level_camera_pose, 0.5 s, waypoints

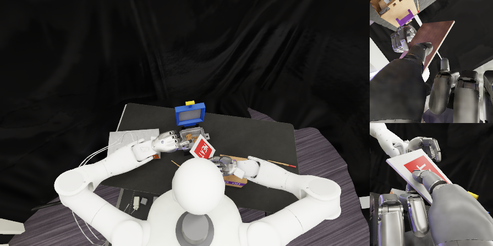R 105 949 318, -82 -57 3, 57 -81 13, 1, tips -35 -93 196, -35 -102 194, -23 -72 106, -6 -78 95, 15 -80 89. L 19 902 388, 81 47 35, 44 -88 16, 29, tips -45 79 198, -43 119 199, -18 76 104, 0 81 93, 21 83 87. Camera 1243, 0 88 48, 100 0 0
R526737329418443503557419513001t500500500i500500500m500500500r500500500l500500500 L505726347581547535544412516029t500500500i500500500m500500500r500500500l500500500

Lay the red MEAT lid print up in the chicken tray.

R521746340410469529536407512000 L499729360562570534550430551032
